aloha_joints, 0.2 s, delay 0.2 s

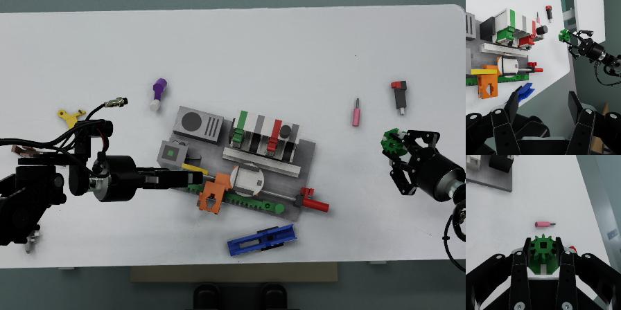R joints 84 -52 -50 82 51 21 6, 438 -301 119, 61 41 -68, 79 -28 54, 37. L joints -107 48 45 -93 28 -34 -28, 353 103 263, 10 -81 -58, -19 -59 79, 67. Camera 186 27 1243, 21 0 -98, -1 -100 0
[-1.872, 0.837, 0.781, -1.622, 0.484, -0.587, -0.491, 0.76, 1.459, -0.899, -0.865, 1.427, 0.885, 0.367, 0.109, 0.42]

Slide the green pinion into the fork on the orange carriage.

[-1.732, 0.734, 0.678, -1.621, 0.403, -0.493, -0.502, 0.77, 1.625, -0.858, -0.952, 1.616, 0.481, 0.163, 0.257, 0.00]
